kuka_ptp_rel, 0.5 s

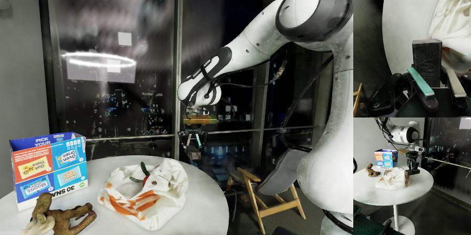R joints -31 5 21 -121 -2 125 27, 542 -102 165, -3 1 -100, 60 80 -1, 48. Camera 7 468 429, 75 -65 -13, -66 -75 2

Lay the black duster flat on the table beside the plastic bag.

PTP_REL {A1 0.74, A2 9.78, A3 -3.07, A4 -4.56, A5 -4.81, A6 13.85, A7 1.42}
GRIP(8.3)
